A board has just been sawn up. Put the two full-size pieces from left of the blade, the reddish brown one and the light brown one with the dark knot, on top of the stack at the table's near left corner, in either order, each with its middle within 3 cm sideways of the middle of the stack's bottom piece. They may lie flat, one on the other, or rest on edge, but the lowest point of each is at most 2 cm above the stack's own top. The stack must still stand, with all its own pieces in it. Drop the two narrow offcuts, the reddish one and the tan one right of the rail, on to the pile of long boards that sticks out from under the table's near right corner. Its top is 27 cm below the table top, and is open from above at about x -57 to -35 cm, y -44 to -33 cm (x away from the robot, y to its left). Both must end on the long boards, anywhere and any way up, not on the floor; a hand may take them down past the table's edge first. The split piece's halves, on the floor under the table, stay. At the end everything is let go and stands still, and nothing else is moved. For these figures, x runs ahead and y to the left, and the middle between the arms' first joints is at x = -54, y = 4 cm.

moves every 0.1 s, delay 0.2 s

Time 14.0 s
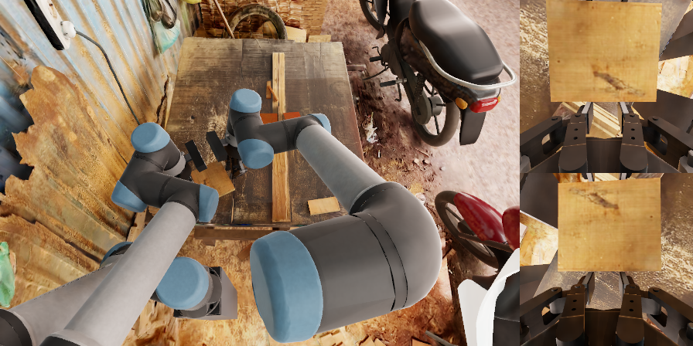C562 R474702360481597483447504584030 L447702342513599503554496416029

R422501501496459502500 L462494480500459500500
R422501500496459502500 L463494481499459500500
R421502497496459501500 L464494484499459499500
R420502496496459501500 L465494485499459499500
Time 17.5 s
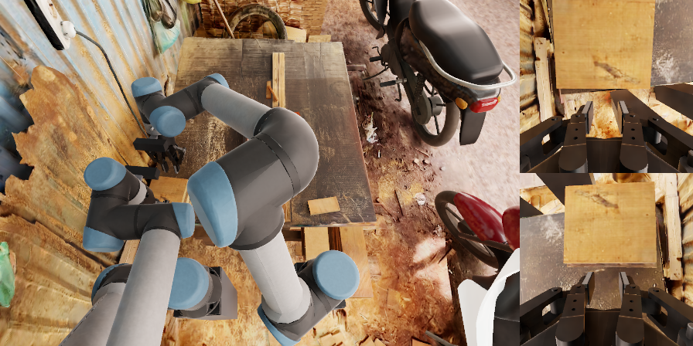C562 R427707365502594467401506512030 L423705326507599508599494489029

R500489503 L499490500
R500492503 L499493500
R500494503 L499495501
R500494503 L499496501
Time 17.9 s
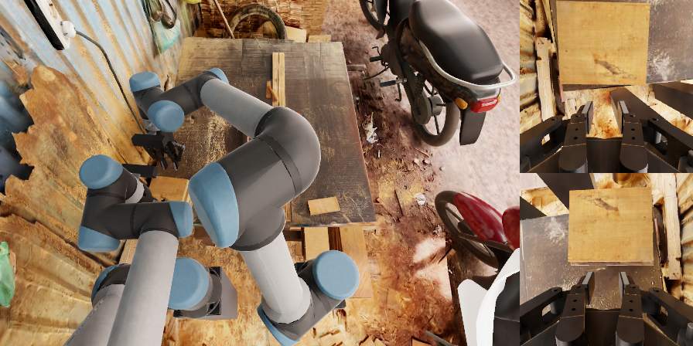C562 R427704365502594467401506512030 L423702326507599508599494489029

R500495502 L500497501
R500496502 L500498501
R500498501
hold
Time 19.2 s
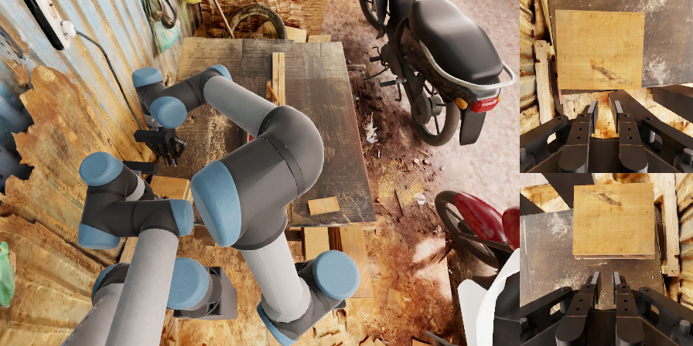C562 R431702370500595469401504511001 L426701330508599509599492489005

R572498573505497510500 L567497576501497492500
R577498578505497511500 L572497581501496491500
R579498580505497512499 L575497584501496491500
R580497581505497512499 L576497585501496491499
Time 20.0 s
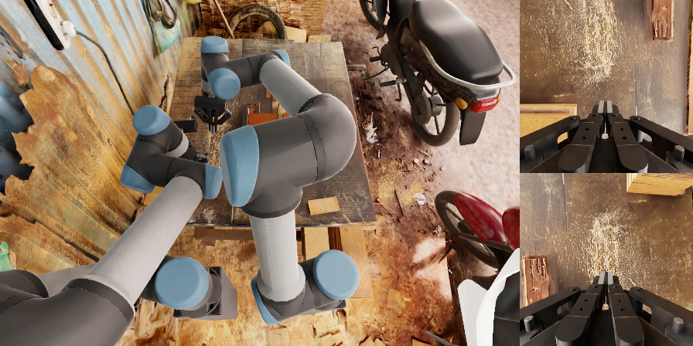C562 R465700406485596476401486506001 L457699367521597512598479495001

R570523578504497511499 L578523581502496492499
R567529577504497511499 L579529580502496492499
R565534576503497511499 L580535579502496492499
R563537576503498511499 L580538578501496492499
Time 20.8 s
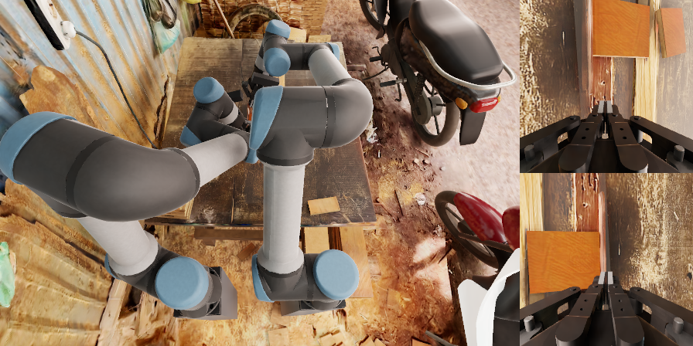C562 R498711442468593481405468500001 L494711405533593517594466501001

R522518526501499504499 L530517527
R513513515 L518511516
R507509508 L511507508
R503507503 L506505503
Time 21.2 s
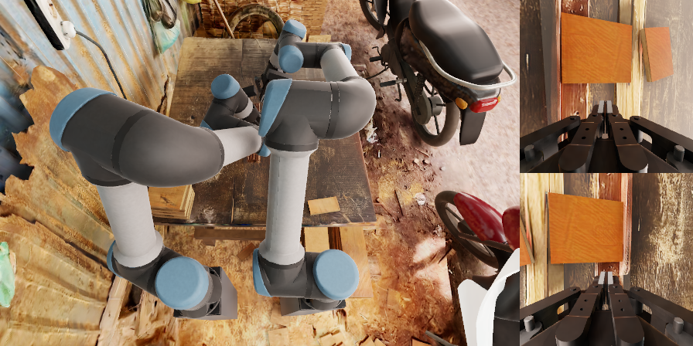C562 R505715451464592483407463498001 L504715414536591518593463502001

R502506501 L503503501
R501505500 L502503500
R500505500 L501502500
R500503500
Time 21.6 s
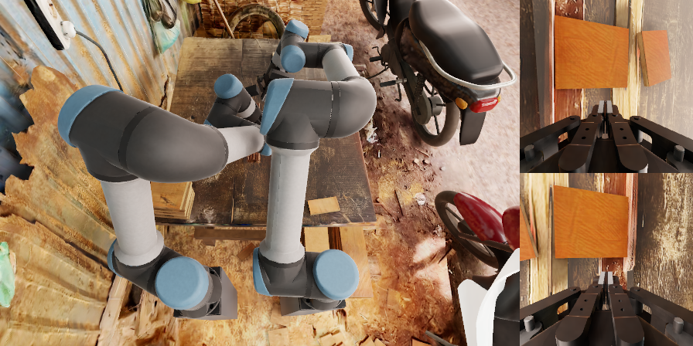C562 R506716452464592483407463498001 L505716415536591519593463502001

R500502500
hold
hold
hold
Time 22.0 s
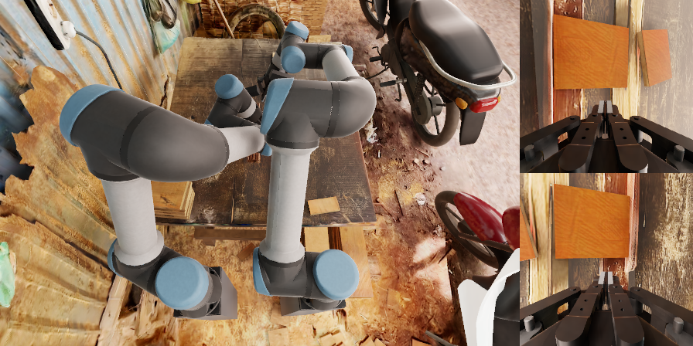C562 R506717452464591482407463498001 L505717415536591518593463502001

hold
R500503499 L500504500
R500508498 L500509501
R499517497 L499518501
R499526496 L499527502
R499533495499501500499 L498533502
R500537495 L498538502499501500499
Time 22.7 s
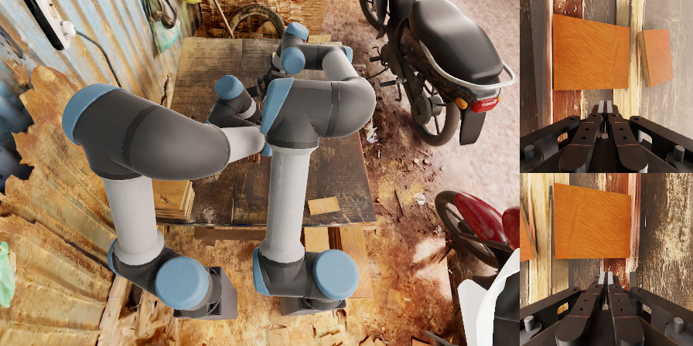C562 R506719452464591482407463498001 L506719416536591518593463502001

R500534496 L497534501
R500530497 L497530500
R500523497 L497523499
R500517498 L497517499
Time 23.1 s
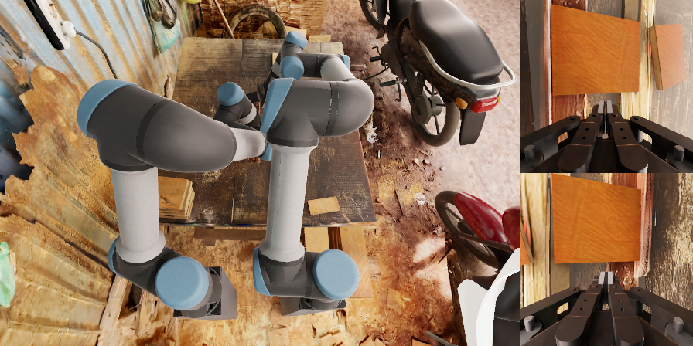C562 R506727451464591482407463499001 L506727416537591518593463501001

R500511498 L498512499
R500507498 L498508499
R500505498 L498505499
R500503499 L498503498
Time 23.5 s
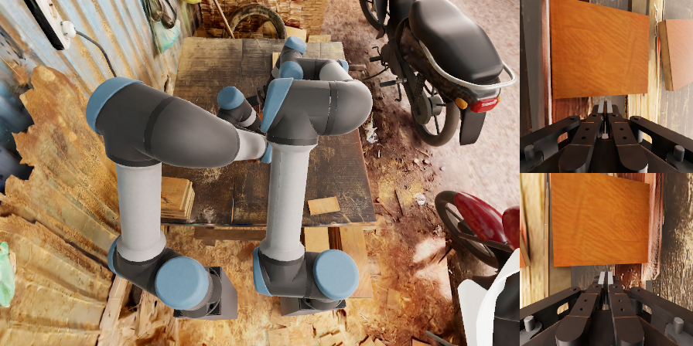C562 R506731451464591482407463499001 L506731417537591518593463501001

R500503499 L498502498
L498502498
L498501499
hold
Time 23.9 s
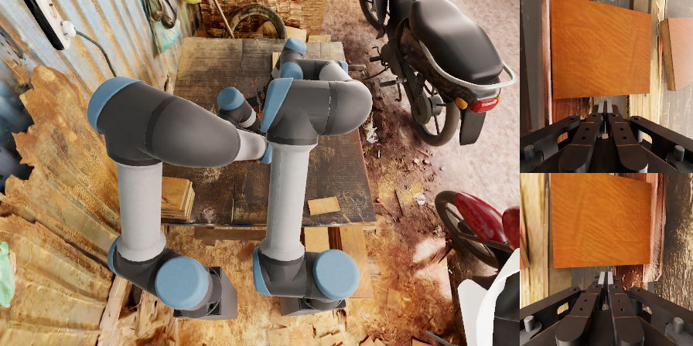C562 R506731451463591482407463499001 L505731416537591517593463501001

hold
hold
hold
hold
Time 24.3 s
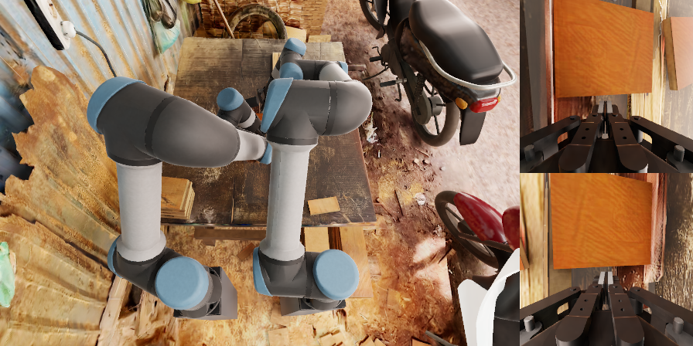C562 R506732451463591482407463499001 L505731416537591517593463501001

R500498498 L501500502
R500498496 L500500504
R500498495 L500500505
R500497495 L501499506
R500495496 L501499506
R499495497 L501498506
R499495497 L501497505
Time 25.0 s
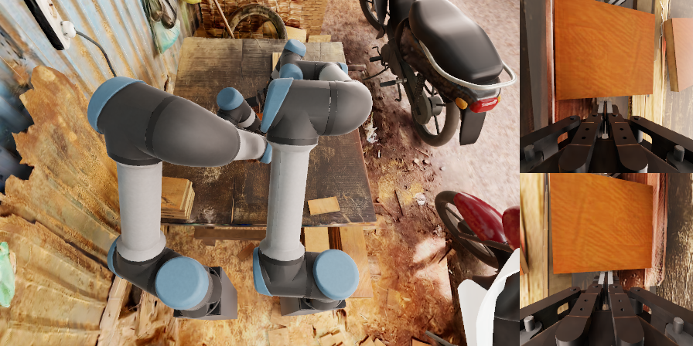C562 R506732449463591481407463500001 L505731417536592517593463501001

R499495498 L501497505
R499495498 L501497505
R499495497 L501496505
R499495496 L501493506
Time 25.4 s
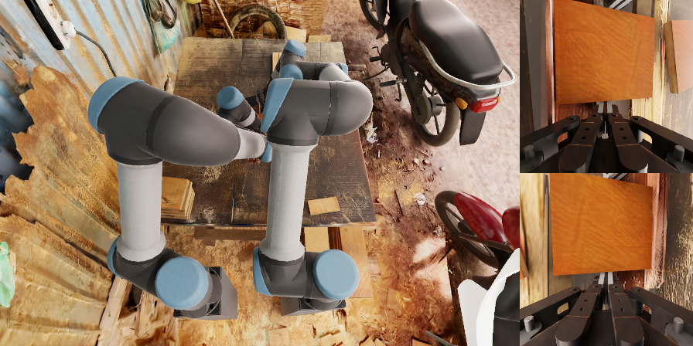C562 R506732449463591481407463499001 L505731417536592517593463501001

R500495496 L502489506
R500487496 L502481506
R500480496 L502474506
R499468497 L502462506
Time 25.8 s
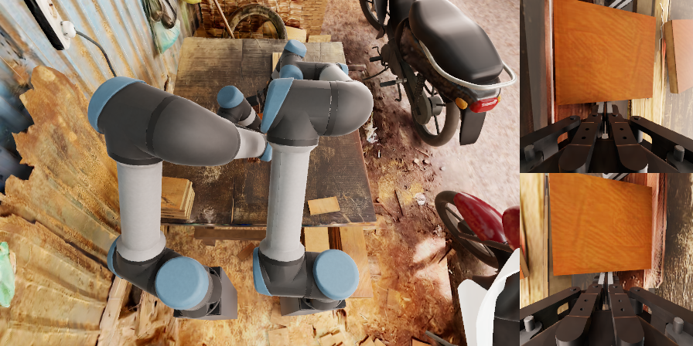C562 R506731449463591482407463499001 L505731417536592516593463502001

R499459497 L502454506
R499457497 L502452507
R499458497 L502453507503500499499
R499468497 L502463506503500499499
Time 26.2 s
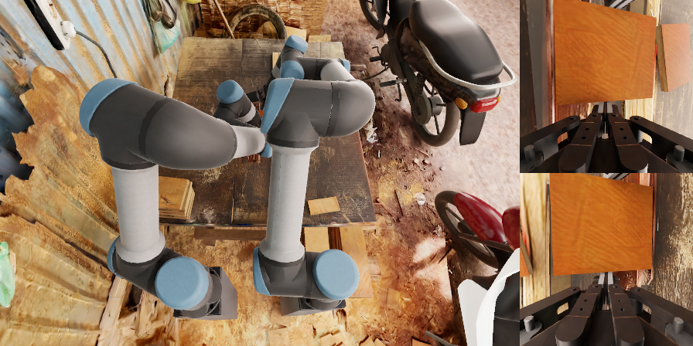C562 R506725449463591482407463499001 L505724417536592515593463502001

R499478497 L501472506503500499499
R499486497 L501480506
R499491497 L501485506
R499494497 L501488507
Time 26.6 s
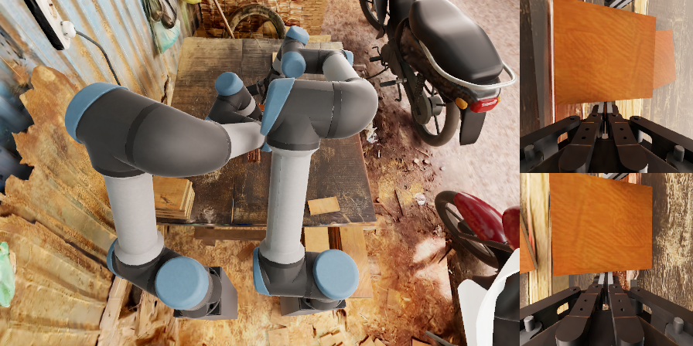C562 R506718449463591482407463499001 L505718417536592515593463502001

R499495497 L501490507
R499495497 L501490507
R499495497 L501491507
R495494493 L497489502
R491493488 L493488498
R481489477 L483484487
R472487466500501500499 L473482476502501500499
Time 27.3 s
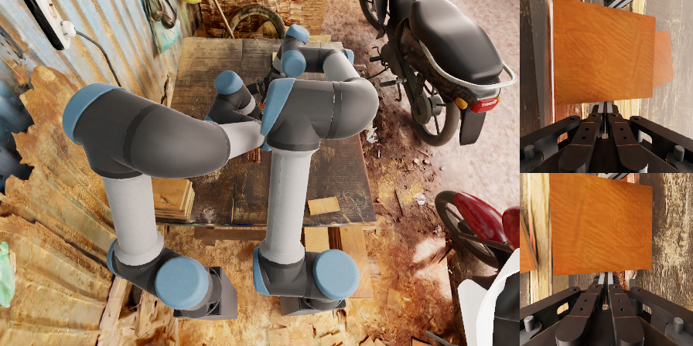C562 R506717449463591483407463499001 L505717417536592516593463501001

R460483454 L461478463
R452480444499502500499 L452475454502502500499
R446478437 L446473447
R442477433499503500499 L442472443502502499499
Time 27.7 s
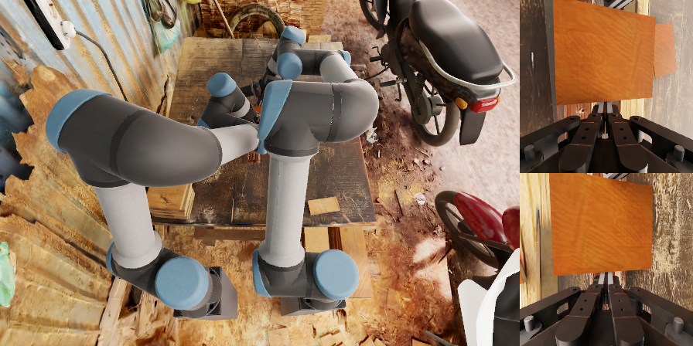C562 R499714441463591483407463500001 L498714410536592515593463501001

R441477430 L441472440502502499499
R440477429 L440472439502503499499
R440477429499502500499 L440472439502503500499
R439477428499502500499 L439472438502503500499
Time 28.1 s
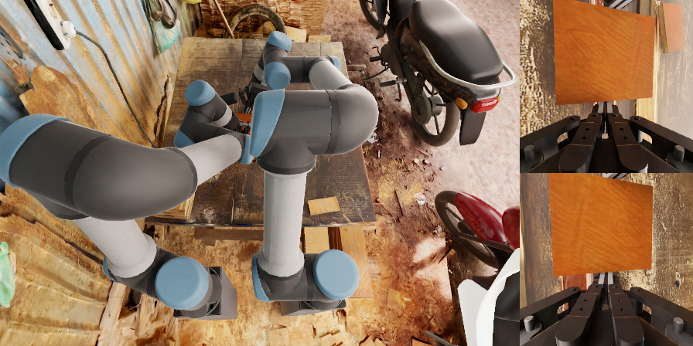C562 R486709426463591484407463502001 L484708395537592514593463499001

R439477428499503500499 L439473438502503500499
R439478428499503500499 L439474438502503500499
R439480428 L440477438502503500499
R439483427499502500499 L440479437502503500499
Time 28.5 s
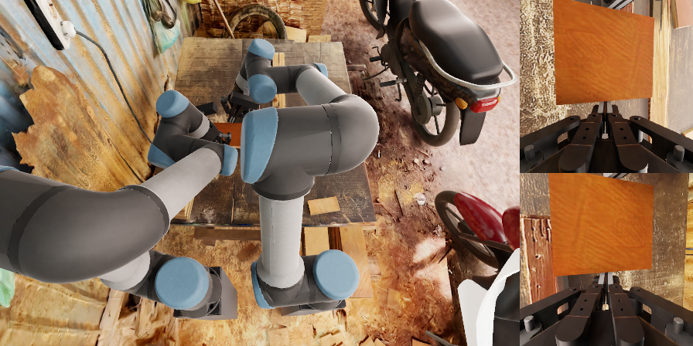C562 R472704411462591485407463505001 L469703379537592513593463496001

R439487427498502500499 L439484437502502500499
R439491426 L439487436502502500499
R439494426498502501499 L439491436502503500499
R438496426499502501499 L439493436501503500499
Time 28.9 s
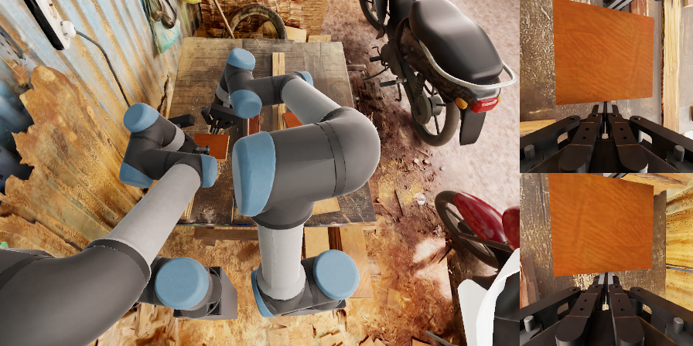C562 R457700395462591485407463507001 L453699364537592512593463494001

R438497425499502501499 L439495436501503500499
R438498425499502500499 L439495436501503500499
R442501429499502500499 L443498440502503500499
R446504434 L447501444502503500499
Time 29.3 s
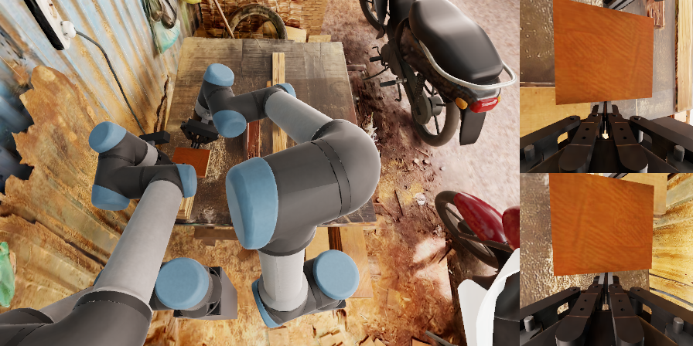C562 R443699379461591486408462509001 L438698348538592511593463492001

R456510445499502500499 L457507455
R465515455 L466513465
R477519468 L478517478
R485523477 L487520488
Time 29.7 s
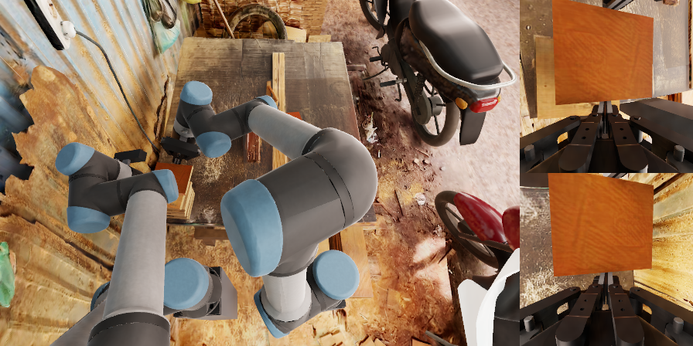C562 R431701366461591487408462512001 L426700334538592510592463490001

R492522485 L493518496
R495519489 L497516500
R497515491 L498511502
R497511492 L499508503
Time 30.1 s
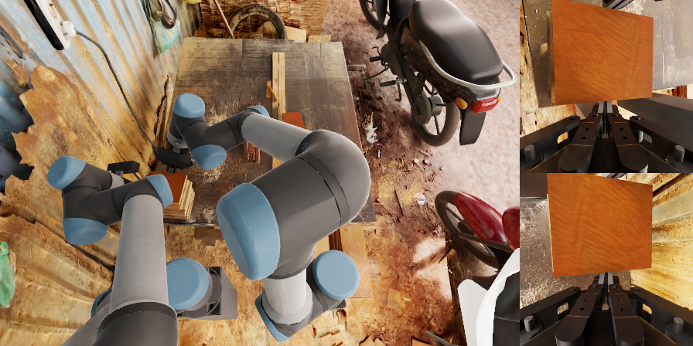C562 R428706362461591487408462512001 L423705331538592511592463490001

R498508493 L500504503
R498505493 L500501504
R498503493 L500499504
R498502493 L500498504
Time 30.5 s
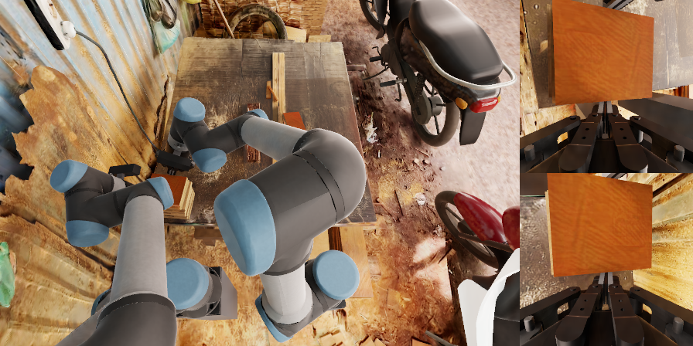C562 R428708362461591487408462512001 L422707330538592511592463490001

R498502493 L500498504
R498502493 L500498504
R498502493 L500498504
R498502493 L500497504
R498501495 L500497503
R498501496 L500497502
R499500499 L499498499
R499499503 L499498496
R500493507 L499493493
R501487511 L499488490
R501479512 L499481489
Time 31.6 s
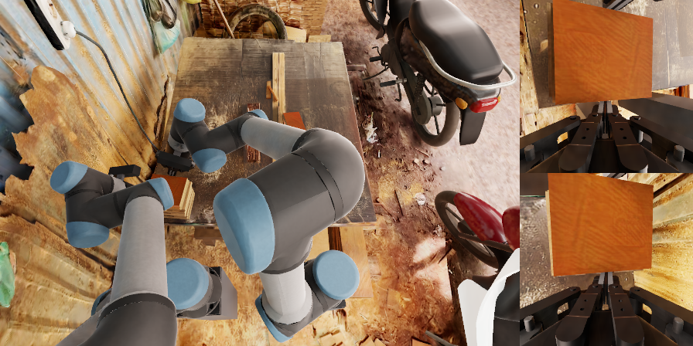C562 R428708362461591486408463512001 L422707330538592511592463490001

R501473511 L499475490
R500472509 L499474493
R500472507 L499474495
R499478505 L499480498
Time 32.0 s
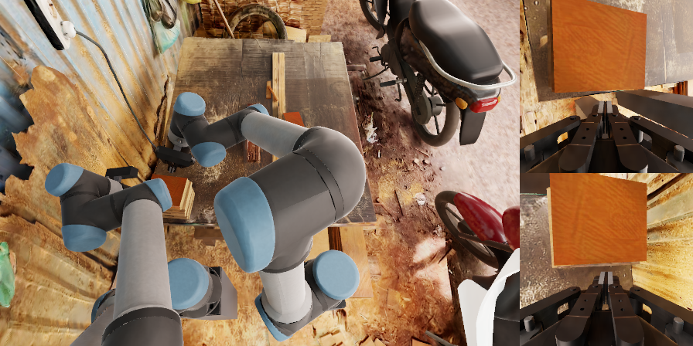C562 R428705364461591485408463512001 L422703327538592511592463490001

R499483503 L499486499
R499488502 L499491501
R499491502 L499494501
R499493502 L499495502
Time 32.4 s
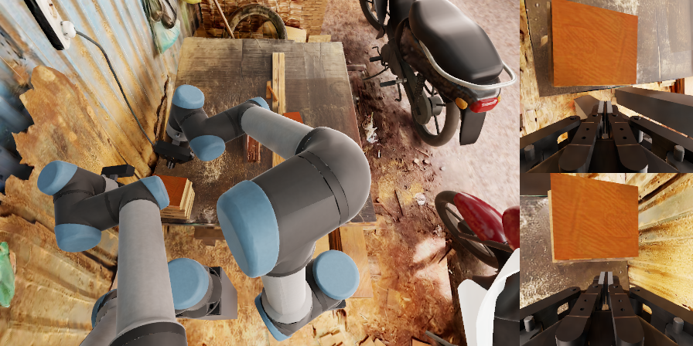C562 R428701365461591485408463512001 L422700326538592511592463490001

R499494502 L499496502
R500495501 L499497502
R500496501 L500498501
R500498500
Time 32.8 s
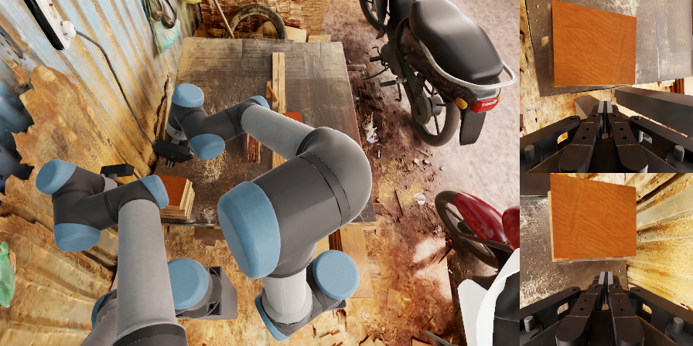C562 R428700365461591486408463512001 L422699326538592511592463489001

hold
hold
hold
hold
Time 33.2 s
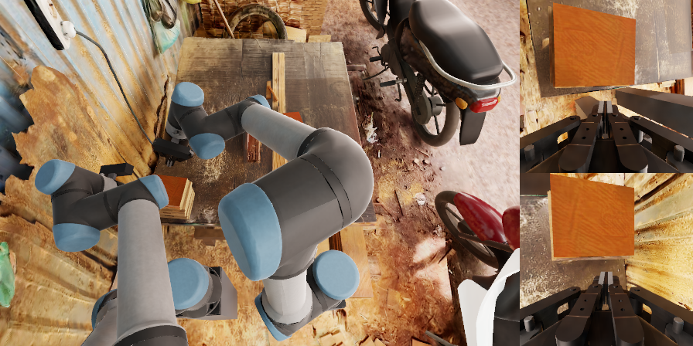C562 R428699366461591486408462512001 L422698326538592512592463489001

R506501504500499500540
R513500508500499499540
R529499518501498498540
R543498527502497497540
R561497539503495496540
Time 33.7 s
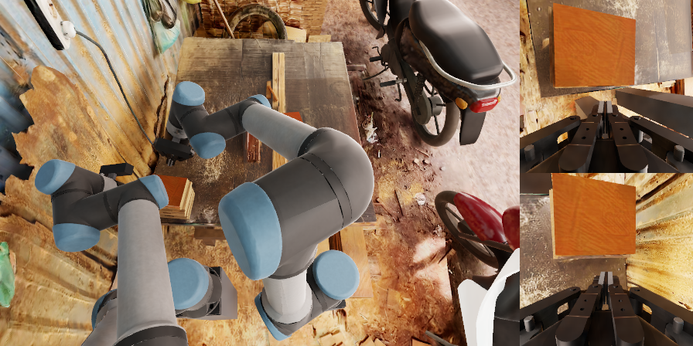C562 R430699367461591486408463511015 L422698327538592512592463489001

R575496547504494495540
R585497553504493495540
R590497557504493494540
R593500559504493494531
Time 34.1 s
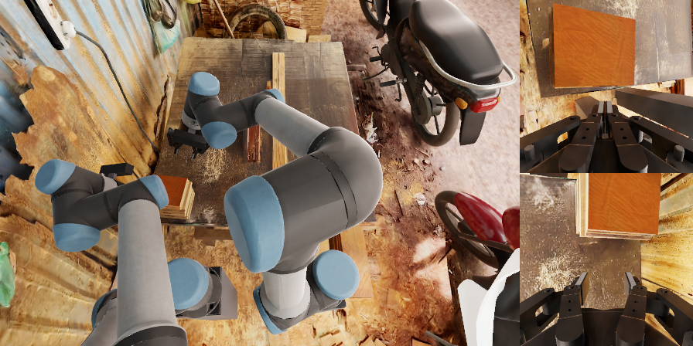C562 R445698377465593487406465506054 L422698326538592512592463489001

R594503559504493494516
R594509559505493495500
R594515559505493495500
R593520559505492495500
